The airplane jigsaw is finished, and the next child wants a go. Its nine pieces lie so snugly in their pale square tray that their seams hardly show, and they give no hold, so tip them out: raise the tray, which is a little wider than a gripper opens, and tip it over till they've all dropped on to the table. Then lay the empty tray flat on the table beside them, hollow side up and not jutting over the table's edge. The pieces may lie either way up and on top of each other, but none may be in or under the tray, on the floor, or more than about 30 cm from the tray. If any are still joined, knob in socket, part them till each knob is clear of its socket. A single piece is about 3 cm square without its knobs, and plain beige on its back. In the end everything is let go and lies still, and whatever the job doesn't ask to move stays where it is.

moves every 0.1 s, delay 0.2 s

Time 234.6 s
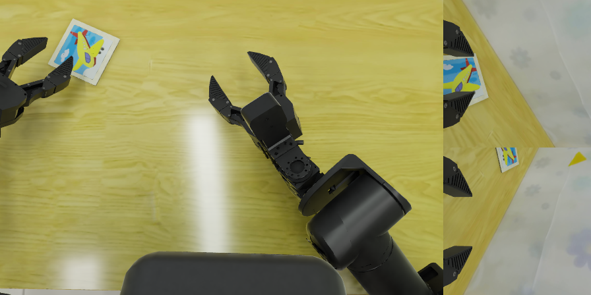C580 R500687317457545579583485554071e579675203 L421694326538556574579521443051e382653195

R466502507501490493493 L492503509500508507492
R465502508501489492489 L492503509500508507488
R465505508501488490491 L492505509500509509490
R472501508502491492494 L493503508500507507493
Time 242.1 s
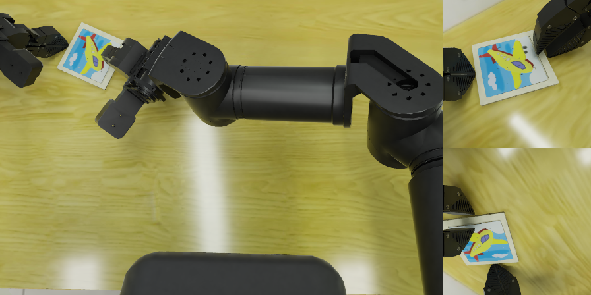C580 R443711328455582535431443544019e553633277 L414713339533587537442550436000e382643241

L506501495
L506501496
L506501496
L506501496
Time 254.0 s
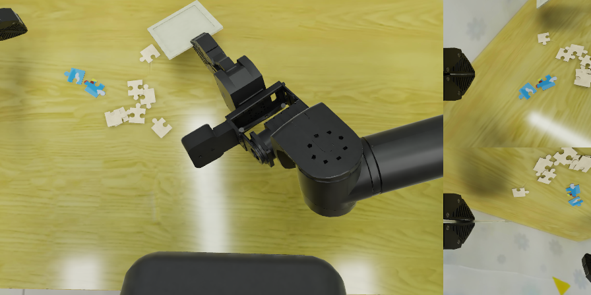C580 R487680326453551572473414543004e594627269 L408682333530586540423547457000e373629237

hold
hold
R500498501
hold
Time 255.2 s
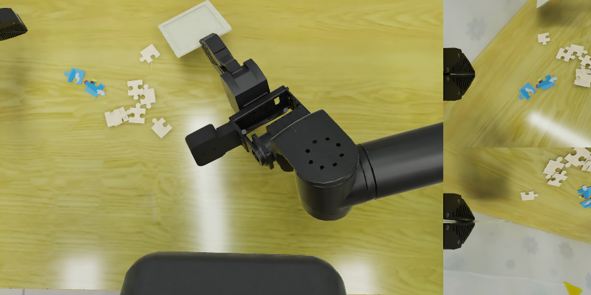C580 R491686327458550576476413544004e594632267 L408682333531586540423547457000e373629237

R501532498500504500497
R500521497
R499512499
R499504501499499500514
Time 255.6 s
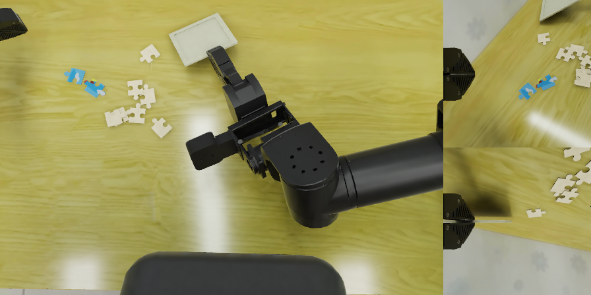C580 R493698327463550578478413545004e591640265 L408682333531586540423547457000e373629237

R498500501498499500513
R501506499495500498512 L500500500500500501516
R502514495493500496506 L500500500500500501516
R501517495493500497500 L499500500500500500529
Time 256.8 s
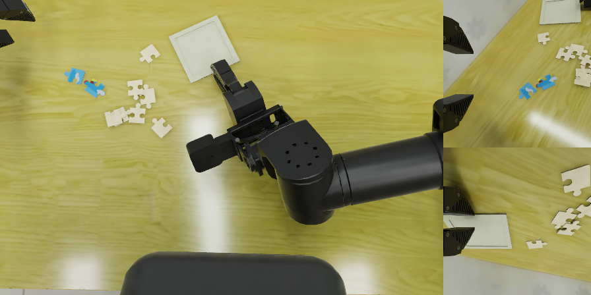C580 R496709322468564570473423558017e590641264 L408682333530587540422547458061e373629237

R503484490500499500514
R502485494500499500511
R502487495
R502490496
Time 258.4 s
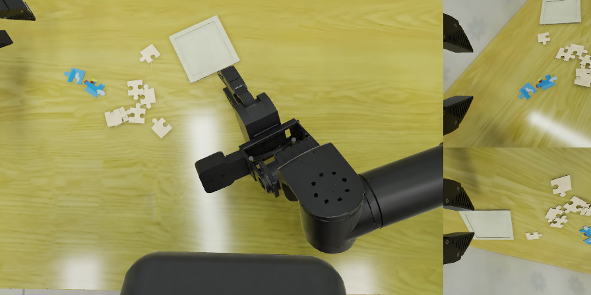C580 R499696313467564569472423558032e595637264 L408682333530587540422547458063e373629237

hold
hold
hold
hold
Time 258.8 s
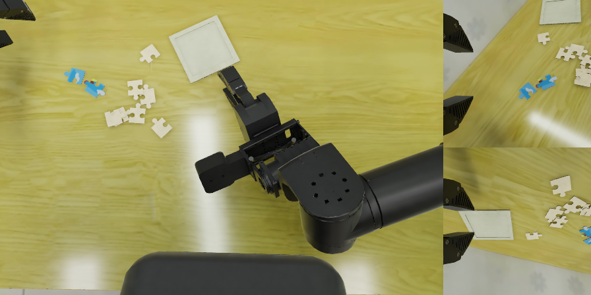C580 R499696313467564569472423558032e595637264 L408682333530587540422547458063e373629237

hold
hold
hold
hold
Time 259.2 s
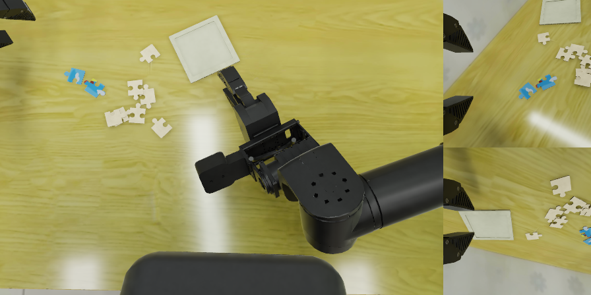C580 R499697313467564569472423558032e595637264 L408682333530587540422547458063e373629237

done
